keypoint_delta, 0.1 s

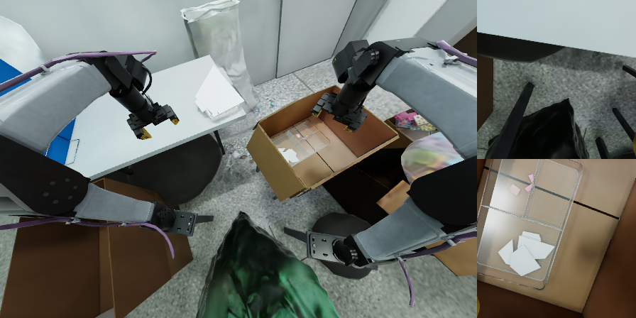R 314 406 318, 24 95 18, 75 -7 -66, 93. L -318 403 309, -7 99 10, 83 1 56, 92. Camera 559, -6 92 40, 100 6 0

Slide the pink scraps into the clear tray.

R504478495501489525502503512 L500500500504500502496500497
